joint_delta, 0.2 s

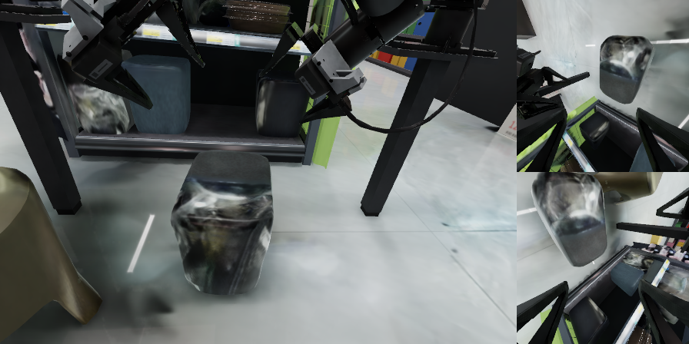R joints 128 117 37 14 36 -45, -125 -86 278, 26 63 -73, 16 72 67, 97. L joints -130 111 36 14 -29 57, -162 88 299, 9 -64 -76, 2 77 -64, 96. Camera -525 4 385, 84 -12 -53, -8 -99 9

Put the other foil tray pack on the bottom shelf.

R519473535459461473501 L500500500500500500501
